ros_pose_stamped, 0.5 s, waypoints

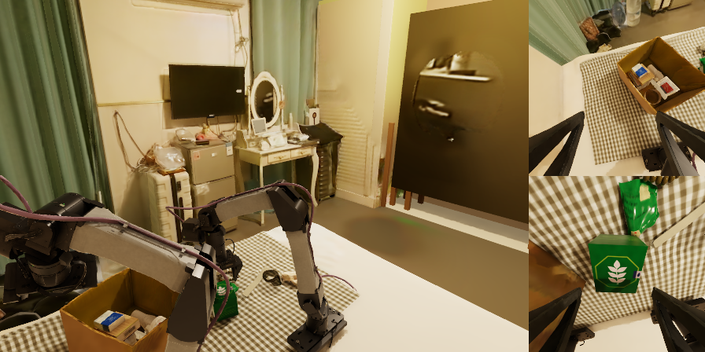R 279 -86 121, -5 -5 -100, -34 -94 6, 89. L 230 340 361, 65 -6 -76, -25 -96 -13, 89. Camera -439 409 772, 68 -66 -32, -69 -72 0
right_pose: {position: {x: 0.2786, y: -0.0863, z: 0.1210}, orientation: {x: 0.984, y: -0.176, z: -0.022, w: 0.028}}
right_gripper: {position: 0.0889}
left_pose: {position: {x: 0.2299, y: 0.3402, z: 0.3615}, orientation: {x: -0.927, y: 0.141, z: -0.346, w: 0.019}}
left_gripper: {position: 0.0894}

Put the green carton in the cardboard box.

right_pose: {position: {x: 0.2828, y: -0.0909, z: 0.0556}, orientation: {x: 0.979, y: -0.205, z: -0.006, w: 0.001}}
right_gripper: {position: 0.0894}
left_pose: {position: {x: 0.2299, y: 0.3402, z: 0.3615}, orientation: {x: -0.927, y: 0.141, z: -0.347, w: 0.019}}
left_gripper: {position: 0.0896}
